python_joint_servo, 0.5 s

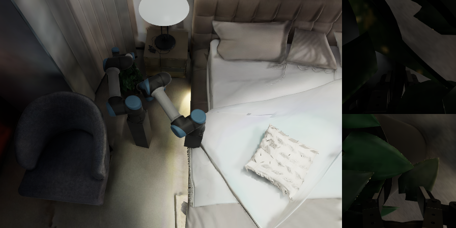R joints -134 -6 75 -192 -82 83, 419 437 250, 28 50 -82, -47 -67 -57, 43. L joints 204 -1 43 -117 -88 238, 625 689 192, -25 -7 -97, 53 82 -19, 15. Camera -804 -236 2303, 45 11 -89, 23 -97 0
right.servo_j([-2.333, -0.109, 1.303, -3.358, -1.428, 1.447])
right.gripper.move(0.043)
left.servo_j([3.562, -0.013, 0.749, -2.047, -1.529, 4.150])
left.gripper.move(0.015)

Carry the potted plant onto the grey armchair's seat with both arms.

right.servo_j([-2.337, -0.145, 1.138, -2.928, -1.411, 1.480])
right.gripper.move(0.042)
left.servo_j([3.551, -0.026, 0.781, -2.077, -1.497, 4.269])
left.gripper.move(0.000)
